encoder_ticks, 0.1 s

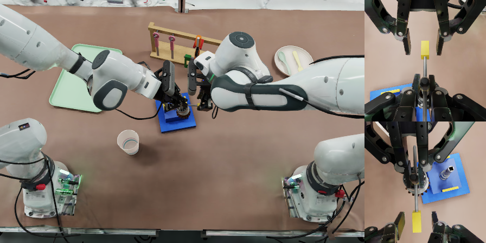R joints 3 -16 55 -140 30 140 -52, 243 -72 232, 0 23 -97, 100 2 1, 43. L joints 31 25 -92 -151 3 189 35, 237 -7 239, 2 -71 -70, -100 -2 0, 12. Camera -262 6 1100, 44 -1 -90, 1 -100 2
2083,1871,2678,456,2384,3646,1453,43,2401,2327,1005,331,2082,4194,2443,12

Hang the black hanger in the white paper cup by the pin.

2101,1828,2646,461,2407,3593,1435,43,2414,2337,999,328,2090,4187,2451,0
